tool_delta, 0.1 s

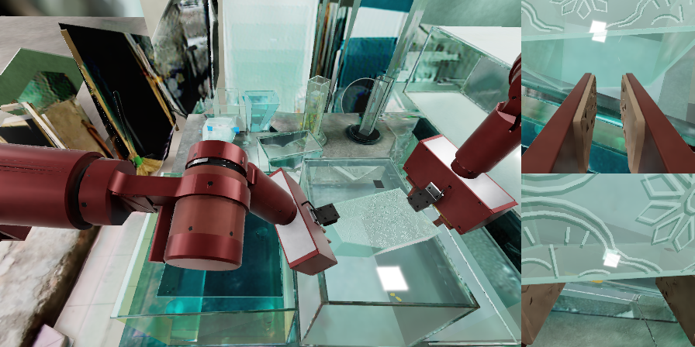R 313 386 294, 6 98 17, -31 -14 94, 54. L 110 389 241, 53 81 23, 27 9 -96, 13. Base. Head 0 44. Camera 688, 1 69 72, 100 -1 0

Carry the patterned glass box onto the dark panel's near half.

R503501492500502500499 L506499496500501500499 B500500500
